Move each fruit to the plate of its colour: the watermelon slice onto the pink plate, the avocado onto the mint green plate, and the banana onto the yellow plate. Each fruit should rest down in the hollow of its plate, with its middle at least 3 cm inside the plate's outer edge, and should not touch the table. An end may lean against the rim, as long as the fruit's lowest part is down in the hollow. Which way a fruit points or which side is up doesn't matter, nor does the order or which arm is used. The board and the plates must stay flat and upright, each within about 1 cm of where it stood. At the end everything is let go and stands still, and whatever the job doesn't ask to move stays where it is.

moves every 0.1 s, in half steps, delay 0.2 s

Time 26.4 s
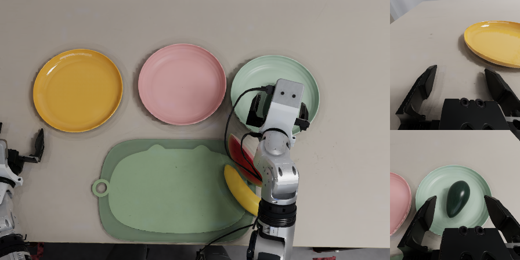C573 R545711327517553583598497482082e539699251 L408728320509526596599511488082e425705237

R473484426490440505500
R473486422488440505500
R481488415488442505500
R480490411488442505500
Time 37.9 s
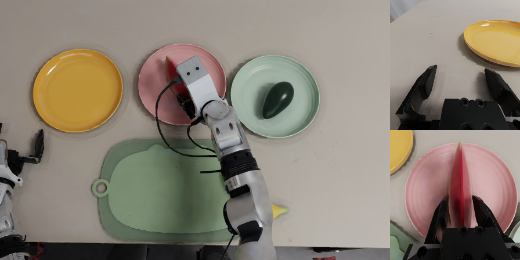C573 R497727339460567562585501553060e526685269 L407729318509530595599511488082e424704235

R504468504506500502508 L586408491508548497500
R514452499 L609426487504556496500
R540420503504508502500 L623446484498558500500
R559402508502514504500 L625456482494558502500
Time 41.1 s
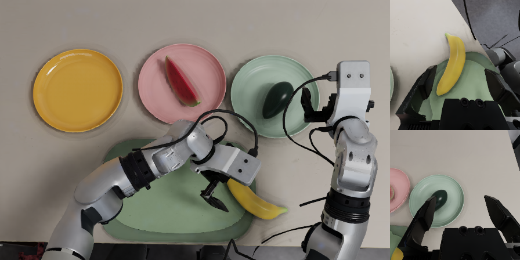C573 R564694329498559581600500502082e556678253 L525716281555571457441496419082e461683275

L502494502
L502496498
hold
hold
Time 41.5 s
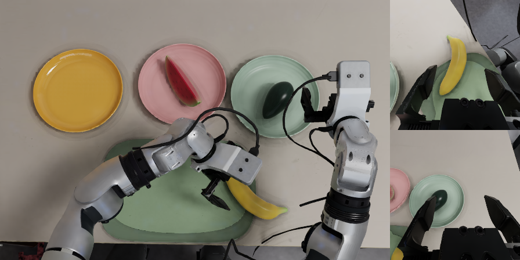C573 R564694329498558581600500502082e556678253 L525715282556571457441497419082e462683275

hold
hold
L510520495500502498500
L518536493
L518548493
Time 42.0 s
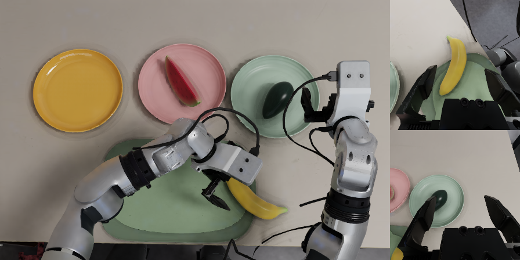C573 R564694329498558581600500502082e556678253 L526715281556571457441498420082e462683275

L508536497
L504532498
L504530494
L505532492
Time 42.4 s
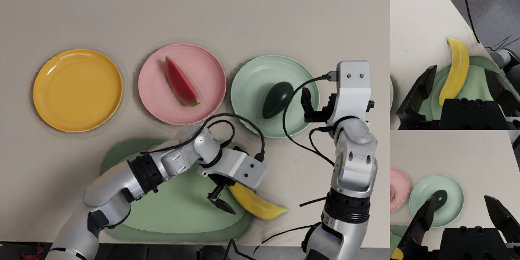C573 R564694329498558581600500502082e556678253 L529720280556570457440498420082e465685273

L504528494
L502526496
L502524496
L502524494
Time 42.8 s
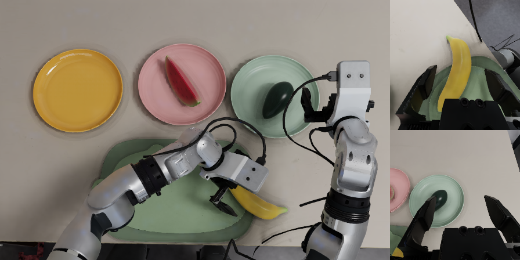C573 R564694329498558581600500502082e556678253 L530724279556570457440498420082e467686272

L502524494
L500518496
L500514496
L498510496
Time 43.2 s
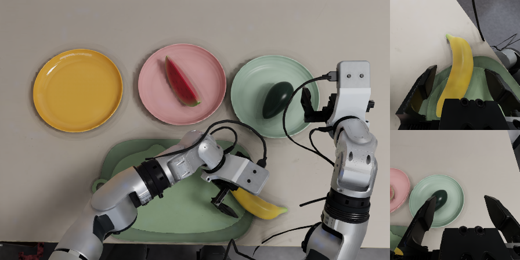C573 R564694329498558581600500502082e556678253 L531726279556570457440498420082e468686272

L498508496
L498508496
L498508496
L498508496
L498504498
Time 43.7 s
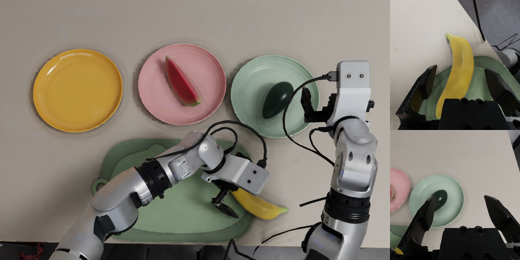C573 R564694329498558581600500502082e556678253 L530727279556571457440498420082e468687271

hold
hold
hold
L500500500502502500460
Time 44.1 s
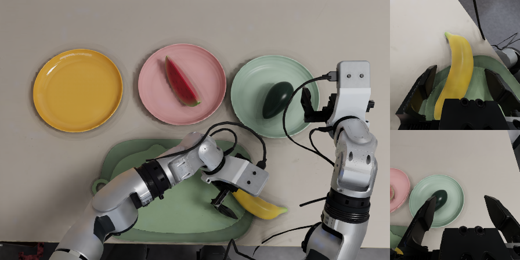C573 R564694329498558581600500502082e556678253 L530727278556571457440498420082e468687271

L500500500502500500460
L500500500502500500460
L500500500500500500460
L498502502500500502462
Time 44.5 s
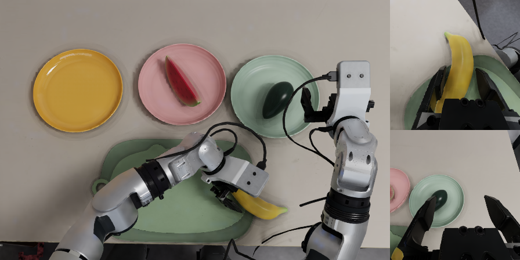C573 R564694329498558581600500502082e556678253 L531727278556571457440499420038e468687271

L498502502500500502464
L498502502500498502465
L498502502500498502465
L488484507
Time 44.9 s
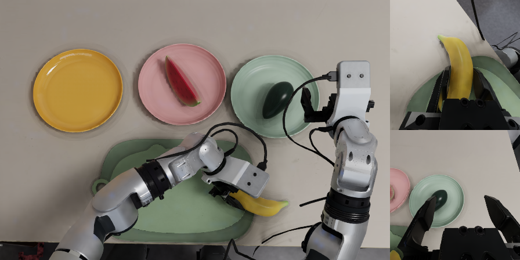C573 R564694329498558581600500502082e556678253 L531727278556571456439499420036e467687271

L479468511
L446452531500488500490
L421444545500476496490
L409444546499462492490
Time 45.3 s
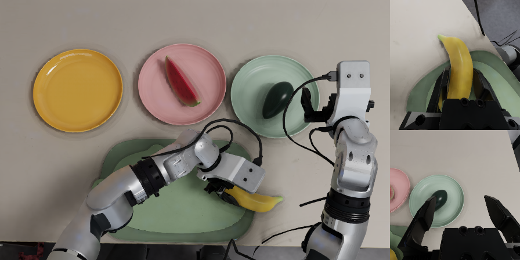C573 R564694329498558581600500502082e556678253 L525725282555574460443498418036e461687273

L409450546499454492490
L409452552499446492490
L408454560501444492490
L408460560501444492490
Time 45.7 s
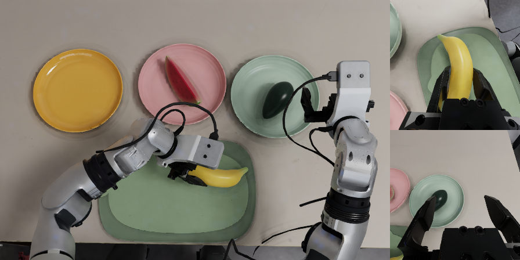C573 R564694329498558581600500502082e556678253 L506719293564574477469497405036e443687273

L404462564503444492490
L402466566501442492490
L398468573504440494490
L398472573504440494490
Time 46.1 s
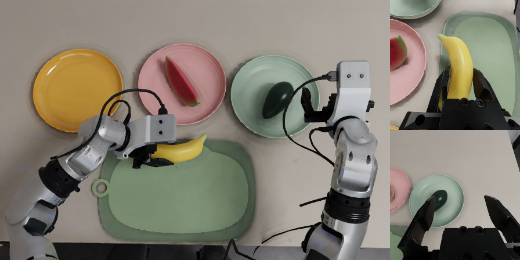C573 R564694329498558581600500502082e556678253 L487716304568574501505497400036e430687268

L393476575504440494490
L391482577504438494490
L387486579504438496490
L387494579504438496490
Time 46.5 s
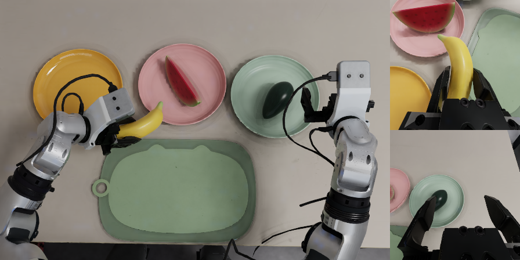C573 R564694329498558581600500502082e556678253 L469714316563573526540498409036e424686264

L383498582504436498490
L389508581504438500490
L399512581504442500490
L426514563504458500490
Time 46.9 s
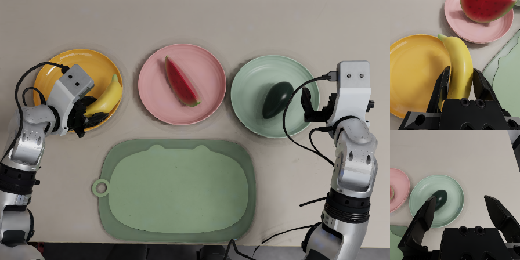C573 R564694329498558581600500502082e556678253 L450715329550573547571497430036e424685264

L451514543504470500490
L473506524504484502490
L489494515506494502490
L495486510506500502490
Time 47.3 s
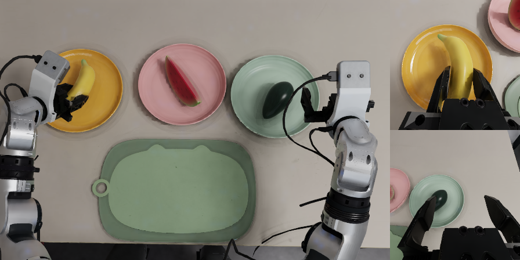C573 R564694329498558581600500502082e556678253 L440720337539574556584497446036e426684267

L499486508
L499486508
L499486508
L498490506
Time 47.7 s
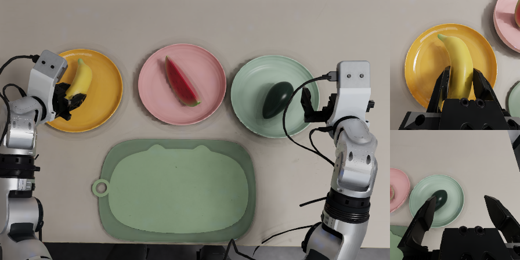C573 R564694329498558581600500502082e556678253 L440719337538573557585498447036e427684267

L498494502
L498496500
hold
hold
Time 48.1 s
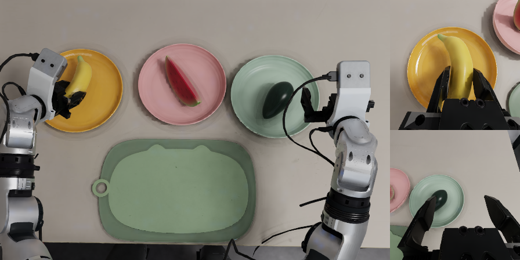C573 R564694329498558581600500502082e556678253 L440718338538572558584499446036e427684267

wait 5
L500508502
L502514502
L502520504
L506520506
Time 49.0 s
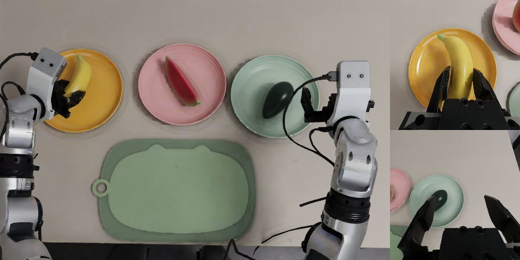C573 R564694329498558581600500502082e556678253 L439718338538572558585499447036e427684267

L502522506
L504520506500498500490
L504516508
L506512506
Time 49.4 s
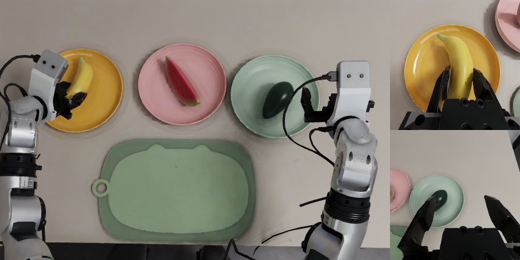C573 R564694329498558581600500502082e556678253 L440722339538572558585498447036e428685268

L502516506
L504514508
L504518506
L506516506
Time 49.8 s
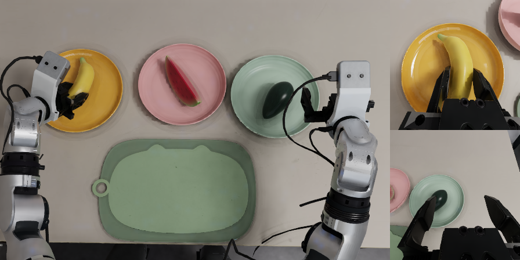C573 R564694329498558581600500502082e556678253 L440725340538572558585498448036e429685268

L508516507
L506516508
L506516508
L506514506
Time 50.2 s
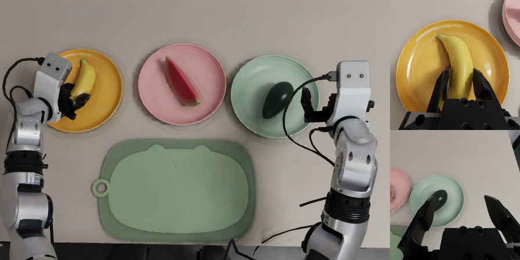C573 R564694329498558581600500502082e556678253 L440727341538572559585498448036e431685270

L506512502
L504512498
L504510498
L504510496
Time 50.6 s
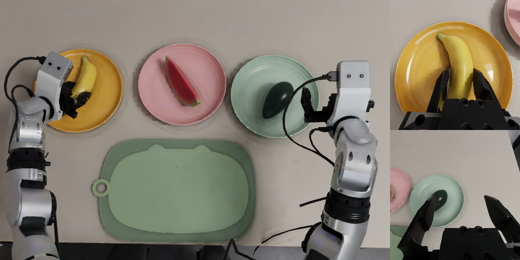C573 R564694329498558581600500502082e556678253 L440727342538571560585499447036e432685270

L504510496
L506510496
L504510496
L504510496
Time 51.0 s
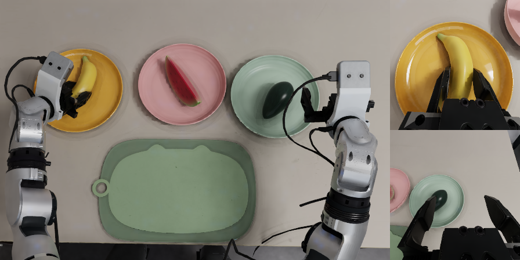C573 R564694329498558581600500502082e556678253 L441727342538571560585499447036e432685271

L502510496
L502508496
L500508496
L500508496496500500540
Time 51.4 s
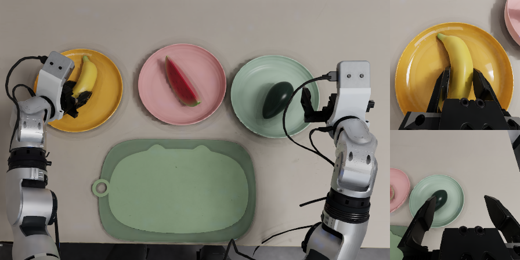C573 R564694329498558581600500502082e556678253 L441727342537571560585500447036e432685271

L500508496496500500540
L500504496498500500540
L500490506504500500522
L500488506504500500507
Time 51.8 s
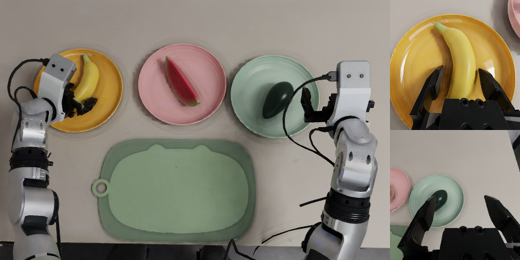C573 R564694329498558581600500502082e556678253 L441730340537573557585498447078e433685271

L498490506
L498492504
L498494504
L500496502
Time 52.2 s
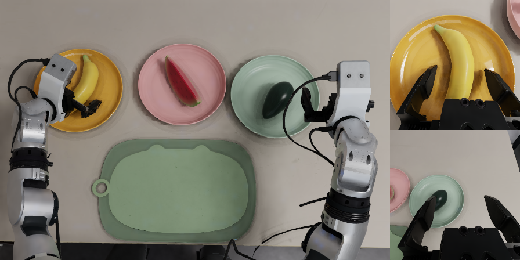C573 R564694329498558581600500502082e556678253 L441729341537573558585499447081e433685271

L492482493
L483468485
L466438466
L453416455
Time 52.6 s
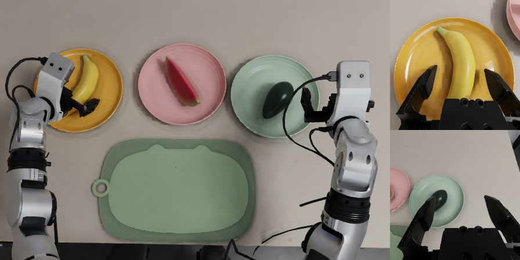C573 R564694329498558581600500502082e556678253 L438726340535573559585501448081e429684269

L456412435
L475418423500502494500
L494442432500504494500
L503458450502502494500
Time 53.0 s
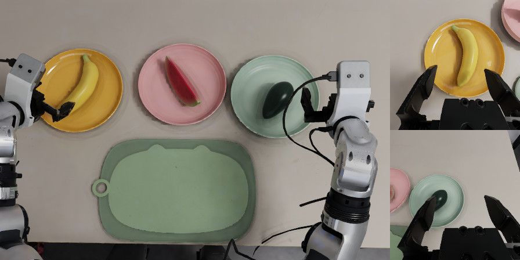C573 R564694329498558581600500502082e556678253 L429713330535574558586501448081e420683261

L506480474502502494500
L501490488
L498496496
L496500496
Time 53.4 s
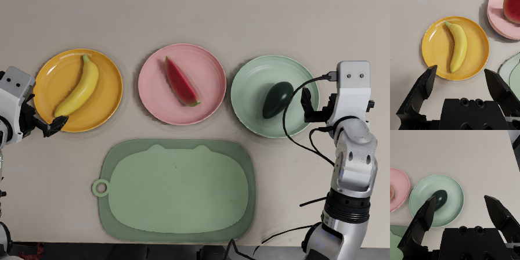C573 R564694329498558581600500502082e556678253 L430708324538572558584499446081e415682256

L496502496
L496502496
L496502498
hold
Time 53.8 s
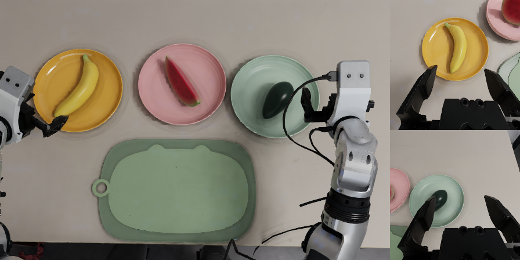C573 R564694329498558581600500502082e556678253 L430708324538572558584499446081e415682255

hold
hold
hold
hold
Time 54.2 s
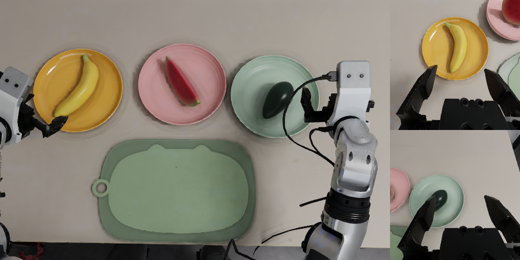C573 R564694329498558581600500502082e556678253 L430708324538572558585498447081e415682255

hold
hold
hold
hold
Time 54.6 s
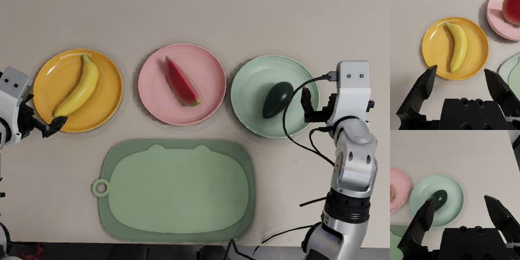C573 R564694329498558581600500502082e556678253 L429708324538572558585498447081e415682255

hold
hold
hold
hold
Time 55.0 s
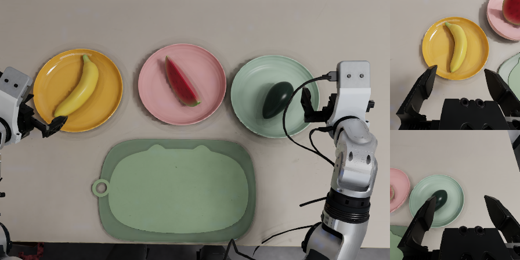C573 R564694329498558581600500502082e556678253 L429708324538572558585498447081e415682255

done
